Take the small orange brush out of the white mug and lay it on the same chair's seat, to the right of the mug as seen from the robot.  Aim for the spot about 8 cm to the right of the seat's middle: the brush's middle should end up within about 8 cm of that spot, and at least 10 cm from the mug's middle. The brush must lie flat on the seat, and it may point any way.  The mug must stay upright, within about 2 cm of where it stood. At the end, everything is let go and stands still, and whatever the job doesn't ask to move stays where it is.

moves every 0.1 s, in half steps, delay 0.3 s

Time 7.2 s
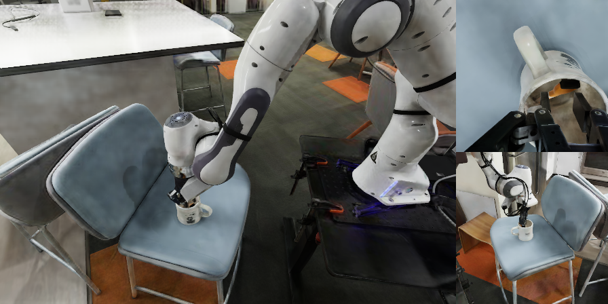C542 R474665364500600500425500434031e556517367

R502512496
R501506498
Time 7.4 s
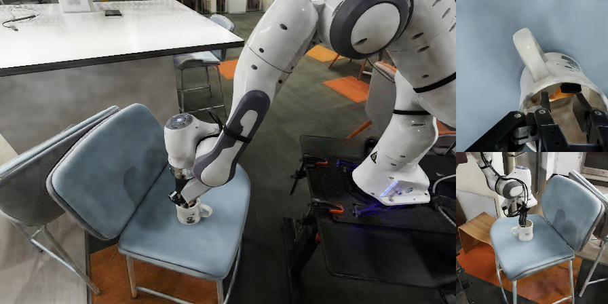C542 R474666364500600500425500434031e555518367

hold
hold
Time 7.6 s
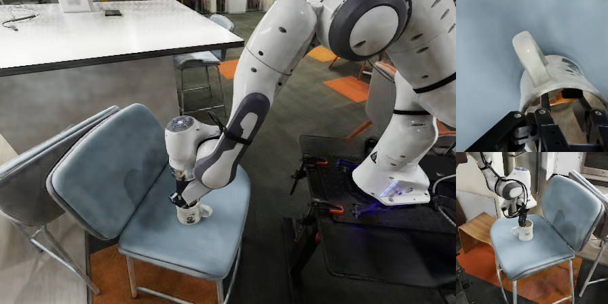C542 R475668363500600500425500434031e555519367

hold
R499498497500502500470
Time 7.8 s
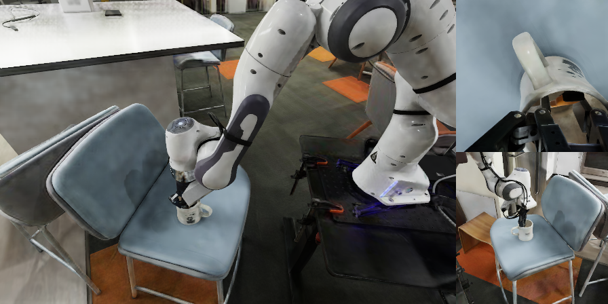C542 R475668363500600500425500434031e555519367

R501500498500502500470
R501500498500500500472
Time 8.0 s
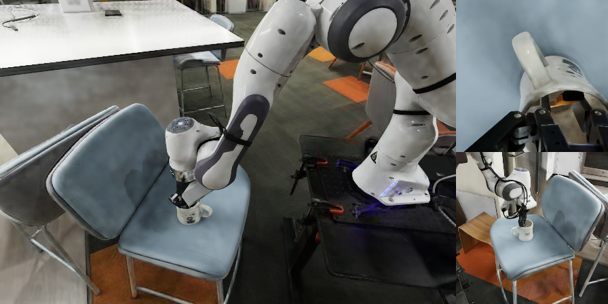C542 R475668363500600500425500434031e555519367

R500500500500500500482
R500500500500500500484
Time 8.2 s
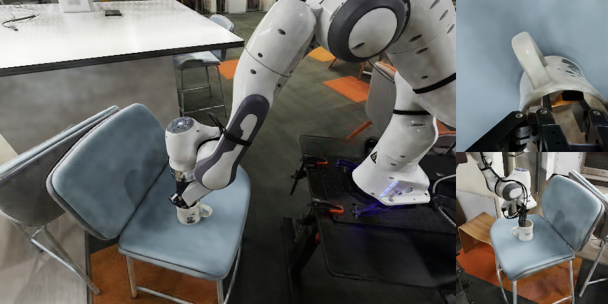C542 R474668363500600500425500434028e555519367

R500500500500500500484
R500500500500500500484
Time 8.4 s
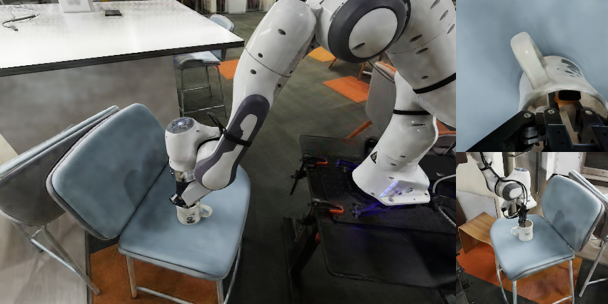C542 R474668363500600500424500435016e555519366

hold
hold
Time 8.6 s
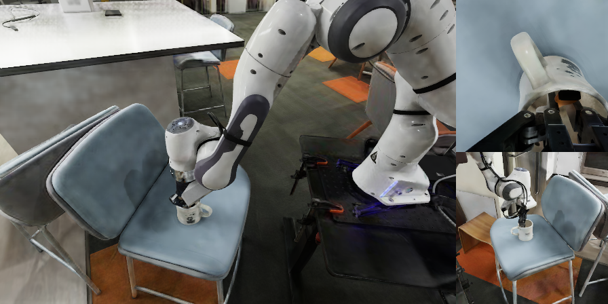C542 R474668363500600500424500435016e555519366

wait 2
R505460493
R512420488
R515380485
R526350485
R536336492
R543332497501500494490
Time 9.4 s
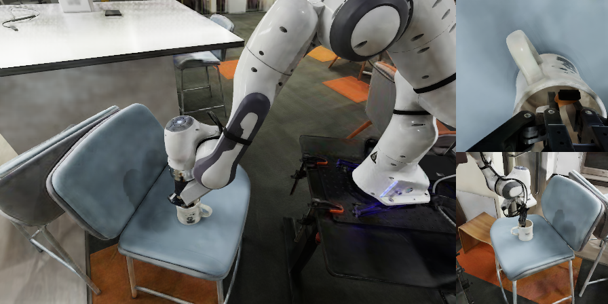C542 R473665362499600500424499435016e556517366

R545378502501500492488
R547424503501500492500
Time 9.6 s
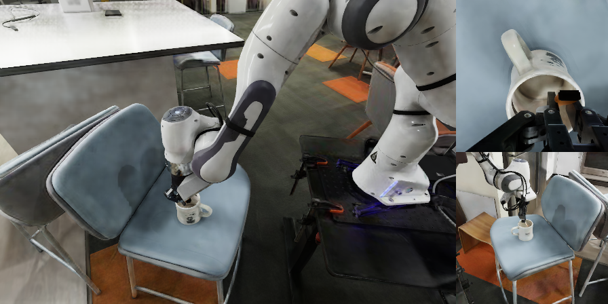C542 R471656360497600500424498434014e559512365

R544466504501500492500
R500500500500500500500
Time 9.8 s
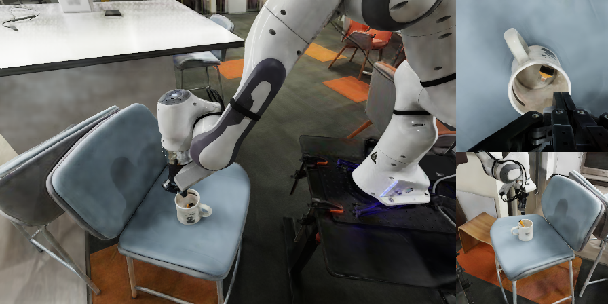C542 R471644360497600500424498435002e563505365

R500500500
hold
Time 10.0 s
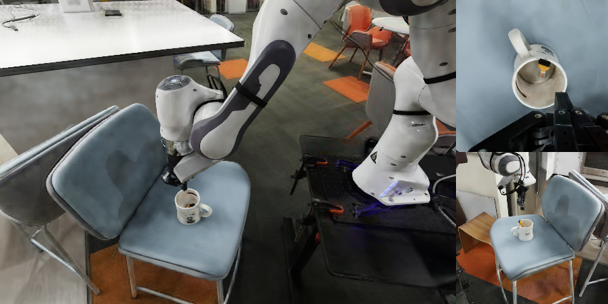C542 R472638360497600500424498435001e566501365

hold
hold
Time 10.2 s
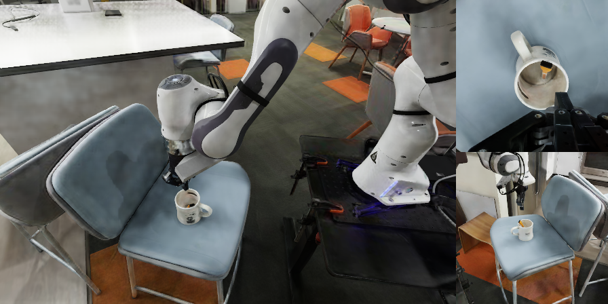C542 R473638359497600500424498435001e567500365

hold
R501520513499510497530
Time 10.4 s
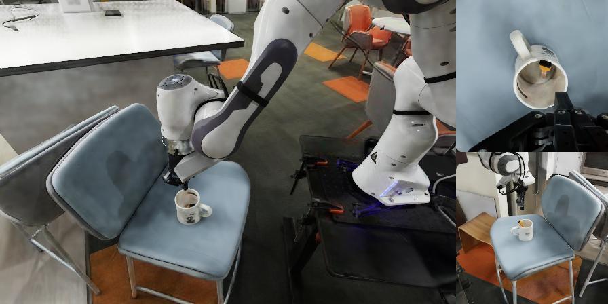C542 R472638359497600500424498435001e567500365

R501542529500520496530
R500568530501528494528
R497586527501530494518
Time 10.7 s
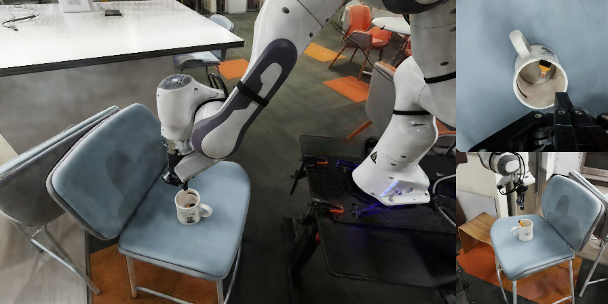C542 R472638359497600500424498435002e567500365

R496586516500522496509
R493580506501514498500
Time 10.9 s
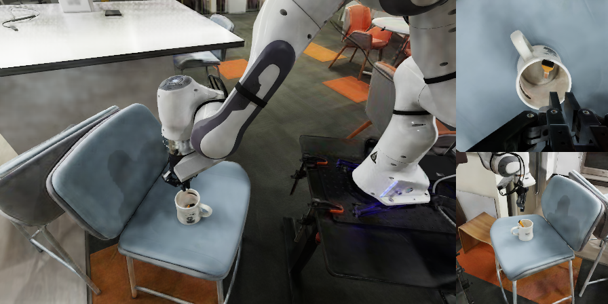C542 R473640361498600500421499439017e566501365

R494568499500506500500
R493560497
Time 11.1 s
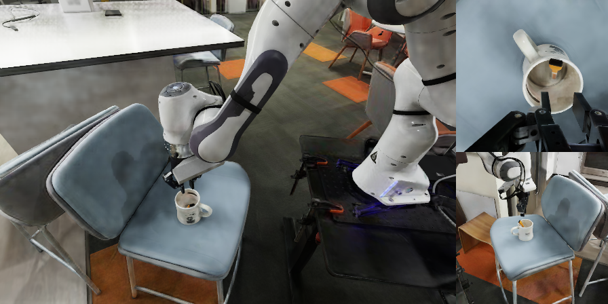C542 R474646364500600500416500445030e563505365

R494540498
R495534496
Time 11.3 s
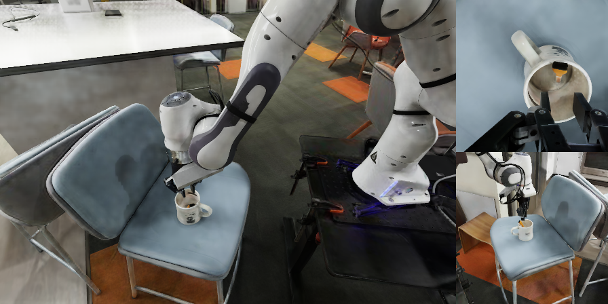C542 R474652364501600500415501448031e561508365

R497532492
R499530493
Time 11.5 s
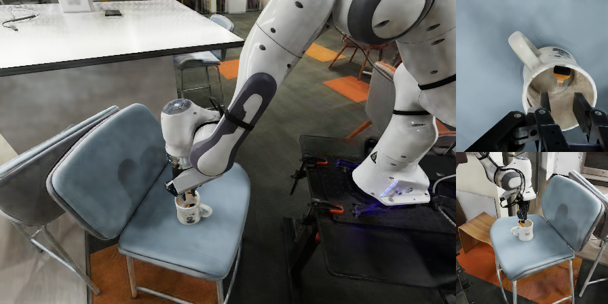C542 R474656364500600500414500449031e559511365

R499524493
R501522494
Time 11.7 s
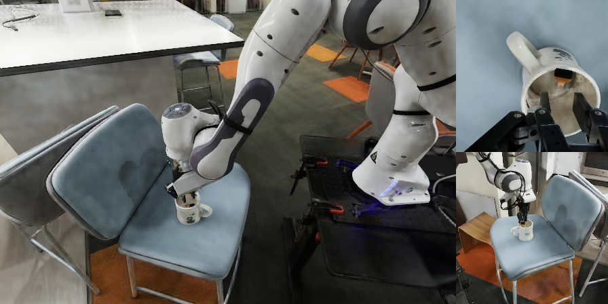C542 R473659364500600500414500449031e558513365

R501520492
R502520490
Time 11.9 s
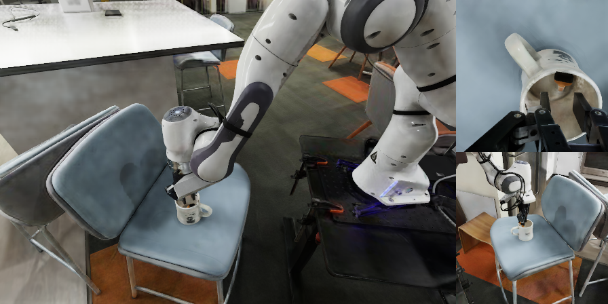C542 R473661364500600500414500449031e557514365

R502522490
R502522490
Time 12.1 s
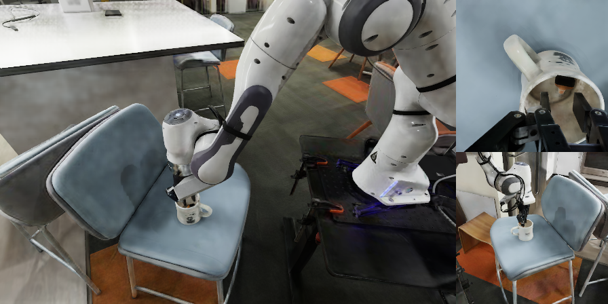C542 R474662363500600500414500449031e557515364

R501518492
R501512494
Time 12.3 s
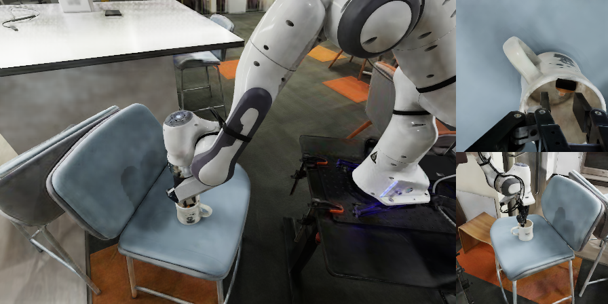C542 R474663363500600501414500449031e557516364

R500508496
R500504496
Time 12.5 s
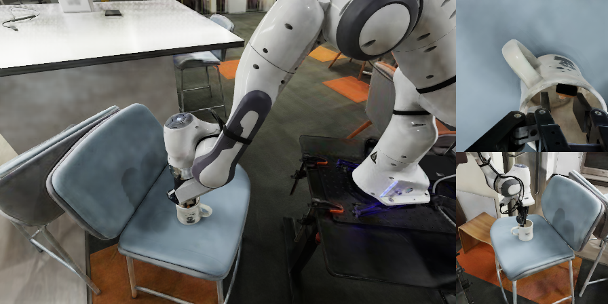C542 R474665362500600501414501449031e556517364

R500502496
R500502496
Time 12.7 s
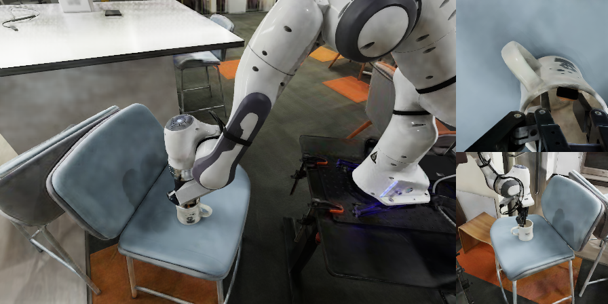C542 R474665362500600501414501449031e556517364

R500502496
R500502496
R500502496
R500502496
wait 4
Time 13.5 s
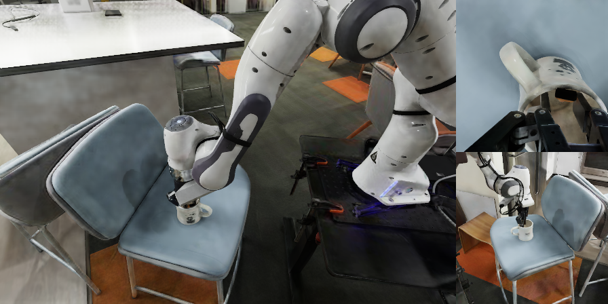C542 R474666362500600501414500449031e556518363

hold
hold
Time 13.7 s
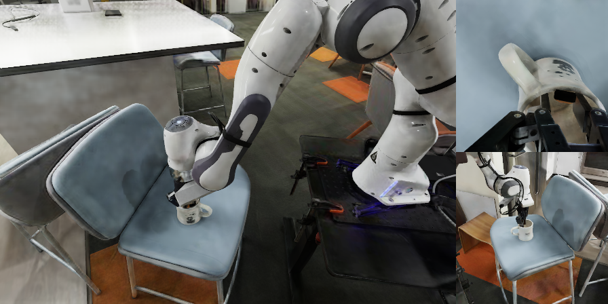C542 R474666362500600500414500449031e556518363

R503504499500500500495
R505508498500500500495
R505508498
R503506499
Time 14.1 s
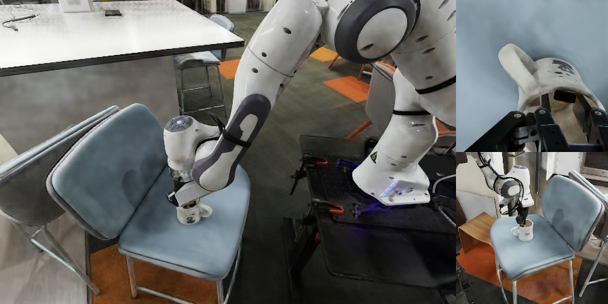C542 R474666361500600500414500449030e556518363

R502504501
hold
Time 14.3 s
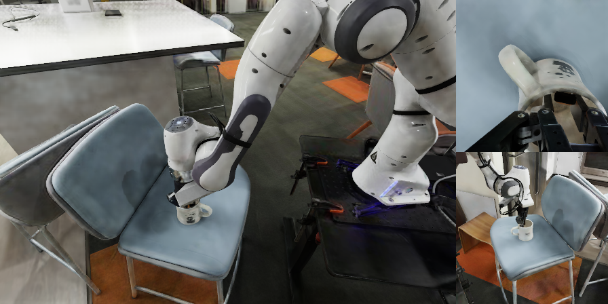C542 R474666361500600500414500449025e556518363

hold
hold
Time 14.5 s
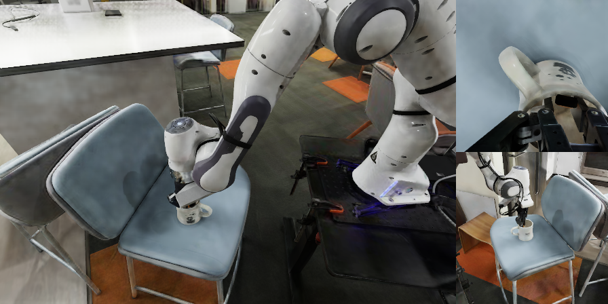C542 R475667361500600500414501449025e556518363

R499500502500500500475
R500500500500500500475
R500500500500500500477
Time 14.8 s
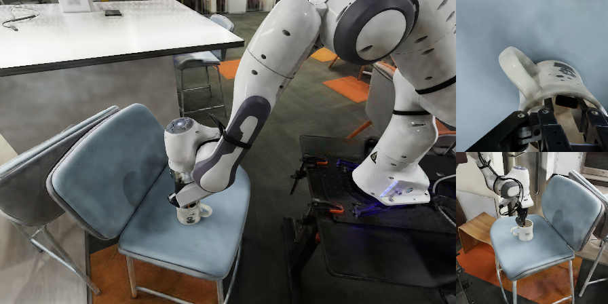C542 R475667361500600500414501449025e556518363

R502500501500500500484
R502500501500500500484
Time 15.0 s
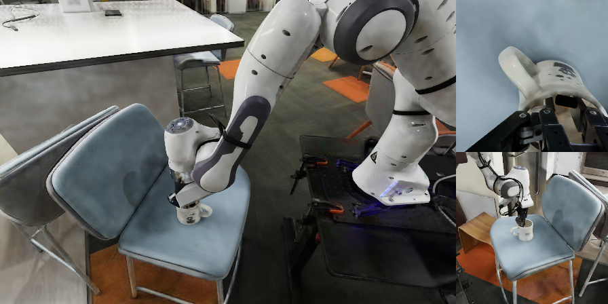C542 R474667361500600500414500449020e556518363

R500500500500500500484
hold
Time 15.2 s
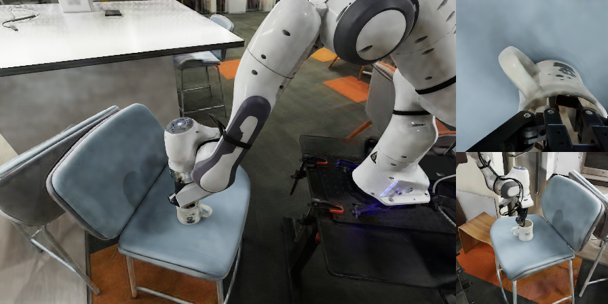C542 R474667361500600500414500449017e556518363

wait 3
R502484501
R502466501
R503434497
R506402496
R516378494
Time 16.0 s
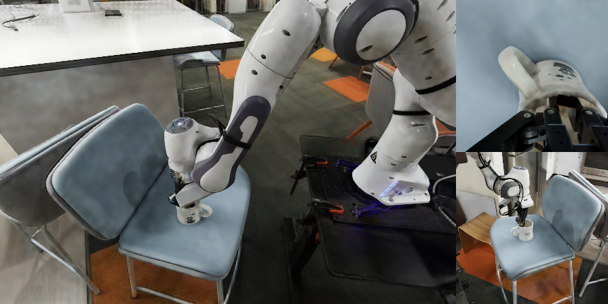C542 R474667361500600500414500449017e556518363

R529366493
R535362493501500494490
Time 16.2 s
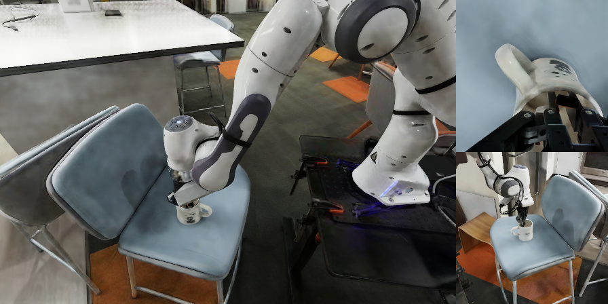C542 R473664361499600500414499449017e556517363

R538362497501500494490
R539398501503500493490
